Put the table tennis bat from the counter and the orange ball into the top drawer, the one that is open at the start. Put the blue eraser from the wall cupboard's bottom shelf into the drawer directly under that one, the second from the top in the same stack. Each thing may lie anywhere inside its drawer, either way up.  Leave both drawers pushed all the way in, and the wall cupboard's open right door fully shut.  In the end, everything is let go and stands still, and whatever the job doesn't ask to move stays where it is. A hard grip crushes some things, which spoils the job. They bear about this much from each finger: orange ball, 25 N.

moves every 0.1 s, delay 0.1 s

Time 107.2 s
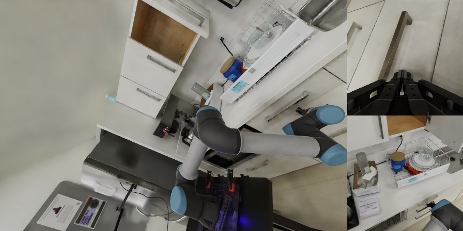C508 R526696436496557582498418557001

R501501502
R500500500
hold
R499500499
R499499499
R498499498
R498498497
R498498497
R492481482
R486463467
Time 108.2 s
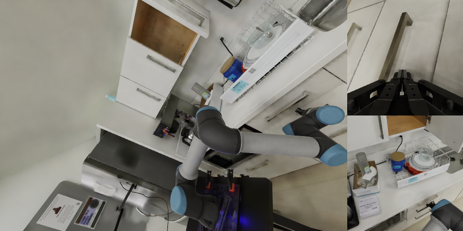C508 R526696436496557582498418557001

R482444456
R481431450500502500499
R485443459
R493435467501505500499
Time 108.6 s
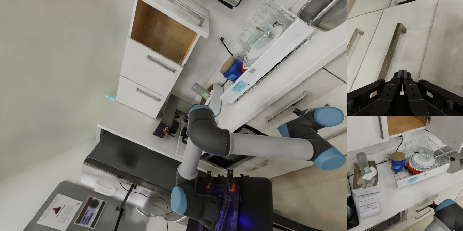C508 R522685428496557582498418557001

R500428474502508499499
R506417478502510499499
R510409481503512499499
R509427485502510500499
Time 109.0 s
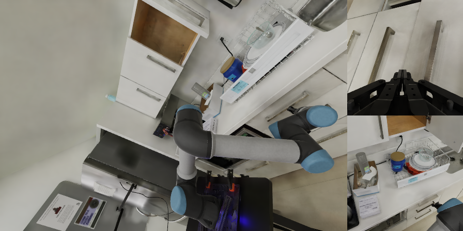C508 R521669422501556583501417556001

R510425486502510500499
R510422486502510500499
R512415485503511500499
R509431487502509499499
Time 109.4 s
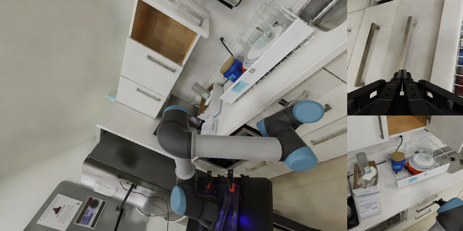C508 R524651419508554584506416554001

R510427487502510499499
R510423486502511499499
R512415485503512499499
R509431487502510500499
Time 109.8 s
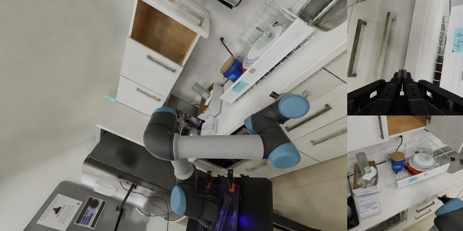C508 R526633417515553584509415552001

R510427487502510500499
R510423487502510500499
R508439489502508500499
R505455491501506499499
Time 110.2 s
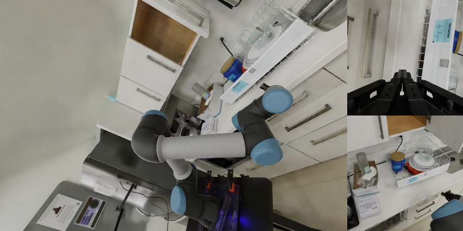C508 R529615415522551583514414549001

R503473493501504499499
R501485495
R500492495
R500495496
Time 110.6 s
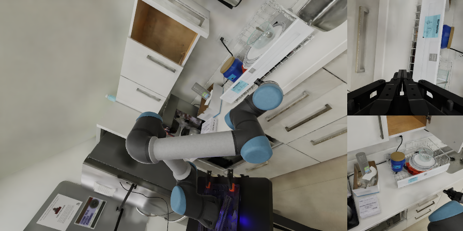C508 R530607414525550583515413548001

R500497496
R500498497
hold
hold
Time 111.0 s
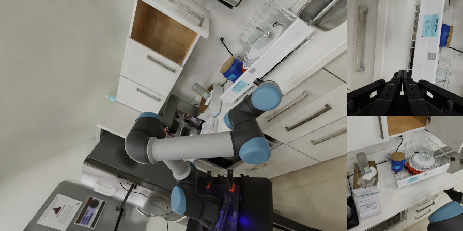C508 R530606413526550583515413547001

hold
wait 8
R506479501
R512456500500501501499
R518434500
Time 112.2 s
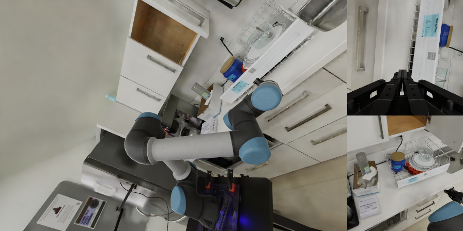C508 R530605412526550583515413547001

R522418499500503500499
R518432499
R518428499
R519424500
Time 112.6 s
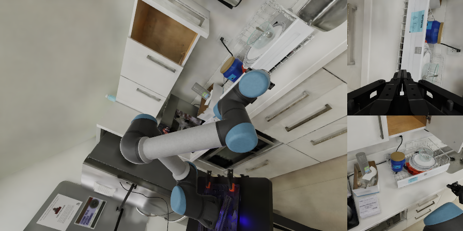C508 R535590412527550582517413547001

R521416500500502500499
R517432500
R518427500500502500499
R519424500500503499499
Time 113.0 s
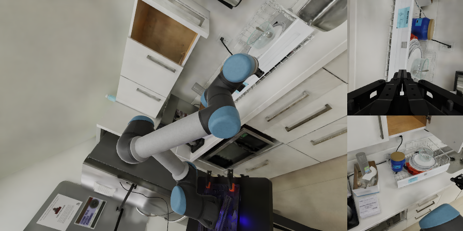C508 R540573412528550582518413547001

R521416500
R517432500
R518428500500502499499
R519424500
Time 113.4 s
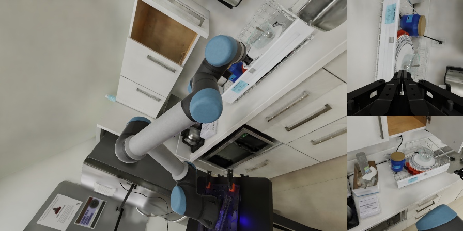C508 R544556411530550581518413547001

R521416501500502500499
R516432501
R517429502500502500499
R517434508
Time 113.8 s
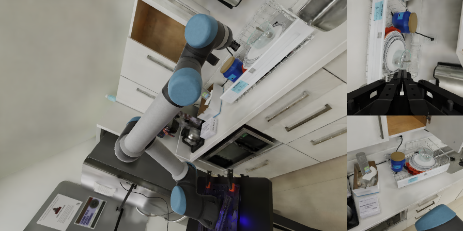C508 R549538411531550581519413546001

R519434514
R518439523
R517445530
R508459529500501500499
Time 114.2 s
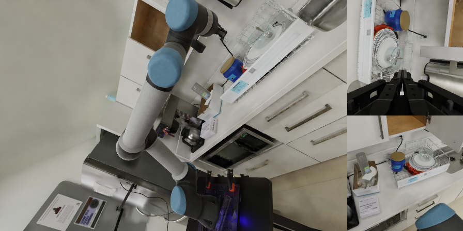C508 R553522414532550580519413546001

R500472526
R492482522
R487488520
R484489518
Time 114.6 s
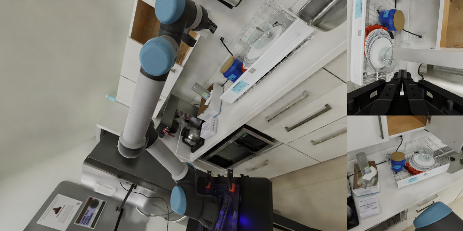C508 R554515420532550580520414546001

R482490518
R486492514
R484494513500501500499
R483495512
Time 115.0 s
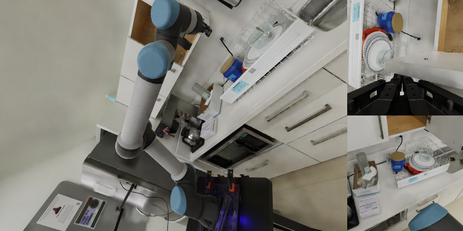C508 R551513424532550580520414546001

R481496512
R479497513500502499499
R478497513
R477497514
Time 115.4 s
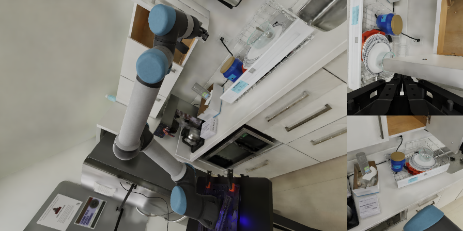C508 R547513427533550580521414546001

R477497514
R478497513
R478498514500501500499
R478498514
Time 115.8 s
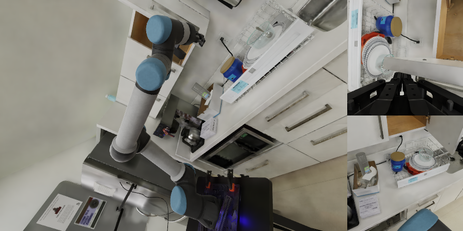C508 R542513430534550580521413546001

R479498515500502500499
R479498516
R479498516
R479498516
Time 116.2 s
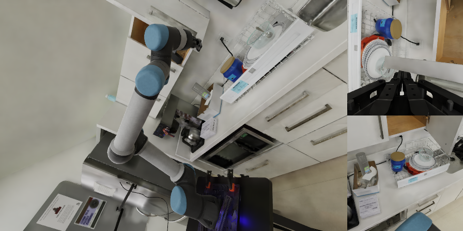C508 R538513434535550579521414545001

R478497516500501500499
R479497515
R480497516500502499499
R481498517
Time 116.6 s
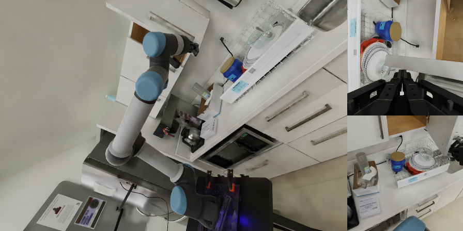C508 R533512437535550579522414545001

R481498518
R481498519
R481498519500501500499
R481498519
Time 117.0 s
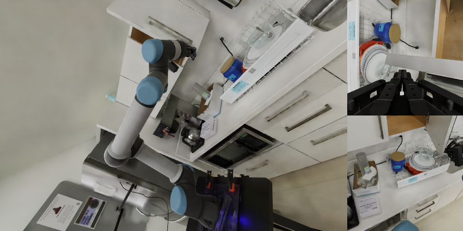C508 R529512441537550578522413545001

R481498519500502500499
R482498518
R483498518
R483498519
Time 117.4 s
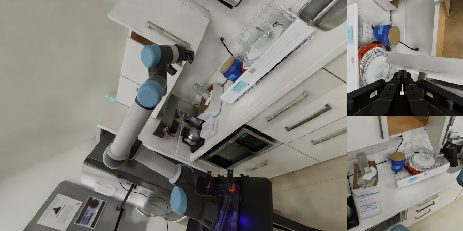C508 R525512446537550578523414545001

R484498520
R484498521500501500499
R484498521
R484498521500502500499
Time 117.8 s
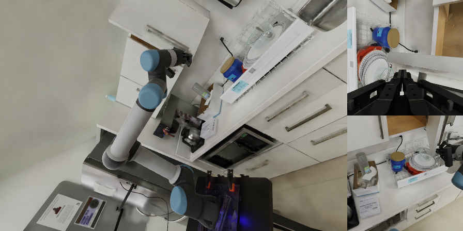C508 R521512450538550578523414545001

R484498521
R484498520
R485498521
R486498521500501499499
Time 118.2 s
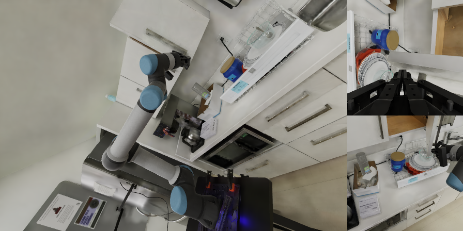C508 R518512455539551577524414544001

R486498522
R487498522500502499499
R487498523
R487498523
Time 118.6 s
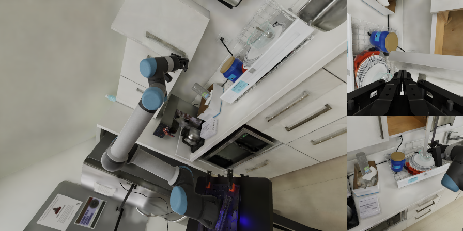C508 R515512460540550577524414544001

R487498523
R488498522
R488498522500501500499
R489498522
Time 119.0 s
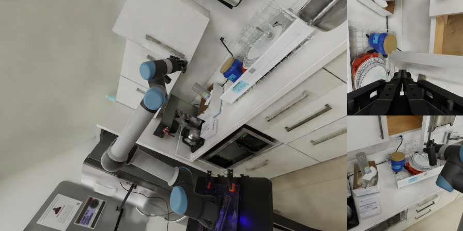C508 R513512465541550576524414544001

R490498523500502500499
R490498524
R490499524
R491499524
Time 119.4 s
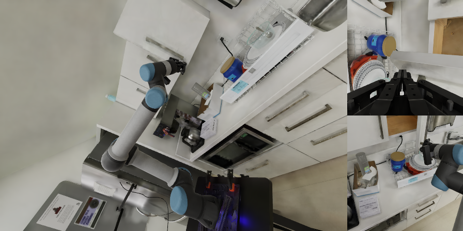C508 R511512471541551576525414544001

R491499524500502500499
R492500523
R493501523
R494501524
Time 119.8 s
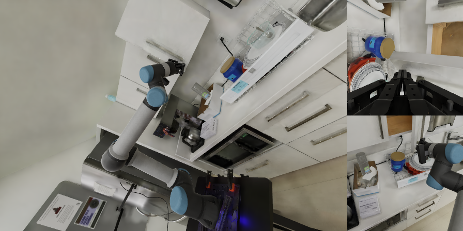C508 R509511476543551575526414544001

R495501524
R495501525500501500499
R496500525
R496500525
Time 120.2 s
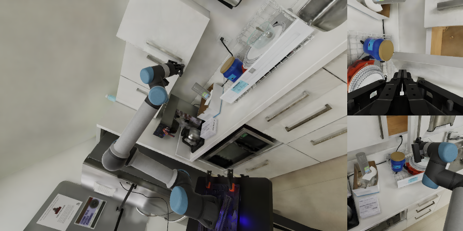C508 R507512482543551575526414544001

R496500525500502500499
R496500524
R497500524
R498500524
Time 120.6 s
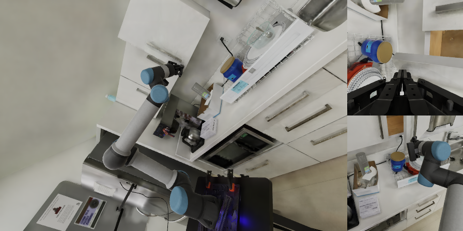C508 R506512488544551574527414543001

R499500525501501499499
R500499525
R500499525501502499499
R500499526
